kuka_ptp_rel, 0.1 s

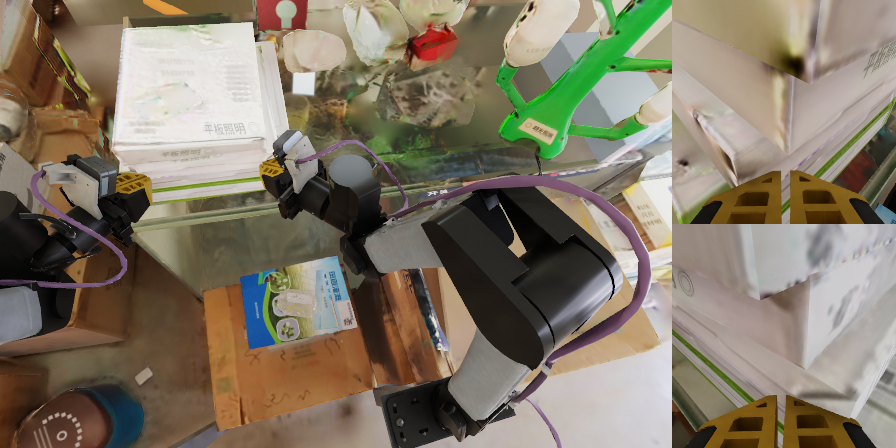R joints 20 112 40 60 -20 -4, 426 -43 104, 74 64 -19, 65 -76 -1, 0. L joints 1 109 38 56 44 10, 428 149 108, 70 -69 -19, -70 -71 1, 0. Camera 96 -22 615, 37 -20 -91, -23 -97 12

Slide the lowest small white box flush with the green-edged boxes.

; hold
